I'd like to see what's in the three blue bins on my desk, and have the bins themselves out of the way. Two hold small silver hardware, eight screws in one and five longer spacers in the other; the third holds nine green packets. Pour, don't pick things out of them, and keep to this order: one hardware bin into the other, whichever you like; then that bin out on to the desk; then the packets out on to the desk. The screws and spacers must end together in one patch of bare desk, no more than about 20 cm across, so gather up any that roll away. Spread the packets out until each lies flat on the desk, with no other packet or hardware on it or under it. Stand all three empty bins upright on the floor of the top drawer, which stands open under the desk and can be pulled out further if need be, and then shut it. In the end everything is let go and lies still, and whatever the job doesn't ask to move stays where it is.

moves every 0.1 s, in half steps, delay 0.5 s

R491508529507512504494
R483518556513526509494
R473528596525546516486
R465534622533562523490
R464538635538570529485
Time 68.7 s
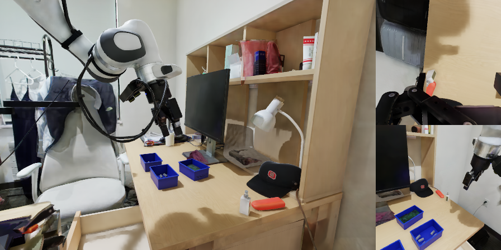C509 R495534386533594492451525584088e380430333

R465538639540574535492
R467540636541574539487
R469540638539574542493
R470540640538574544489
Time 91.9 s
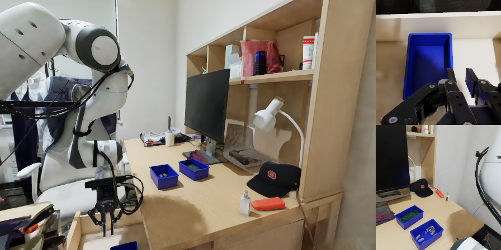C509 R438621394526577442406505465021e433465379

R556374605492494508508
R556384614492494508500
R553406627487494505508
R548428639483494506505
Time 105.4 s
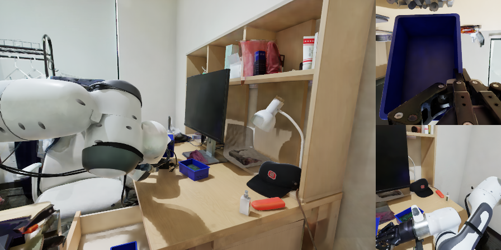C509 R463571501495519598400498495004e466518348

R500482500
R500464500
R497436497487496520497
R494414493473494538497
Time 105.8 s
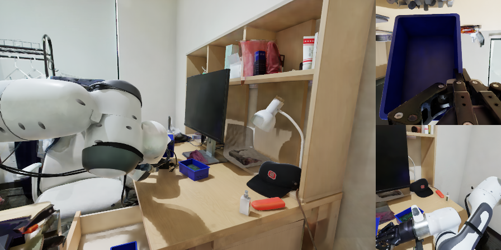C509 R463571501495519598400498495004e466518348

R481426476459494566497
R470446454451496583497
R454478431445504592497
R442500418444508597497e493398425
R434516410445516599497
R431522406442520597497
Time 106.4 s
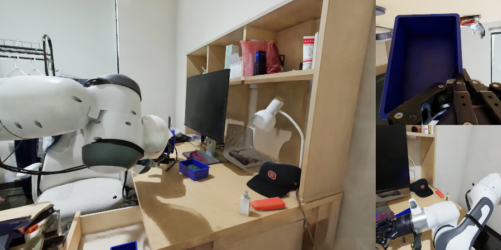C509 R464562502492521597401487495004e466514346

R429526400442524595497
R432528396439528592497
R434534389438534590497
R435536384437538586497
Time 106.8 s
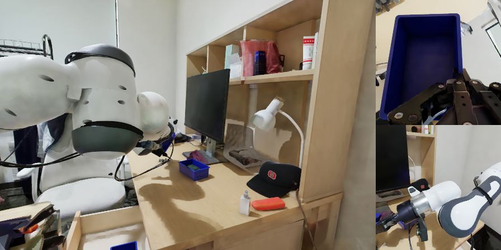C509 R463556498483534593413450502004e467504336

R434544381436542582497
R433548377437546578497
R434554372438550574497
R435556368438554572497
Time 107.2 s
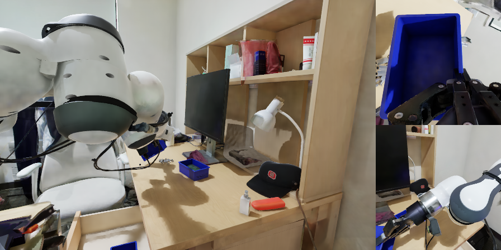C509 R454559485472545585454416529004e465493327

R441562366441556567497
R445566365442560564497
R447572367445562559497
R447576367446562557497
